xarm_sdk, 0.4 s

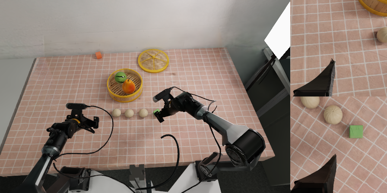R 264 -132 129, 27 17 -95, 54 -84 0, 99. L 249 261 134, 56 -9 -82, -15 -99 0, 99. Camera -126 -10 912, 53 -3 -85, -7 -100 -1
right.set_servo_cartesian([264.1, -132.3, 128.5, -180.0, -18.7, 32.4])
right.set_gripper_position(846)
left.set_servo_cartesian([248.8, 260.9, 134.3, 179.8, -34.8, -8.5])
left.set_gripper_position(847)

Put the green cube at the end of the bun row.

finish()
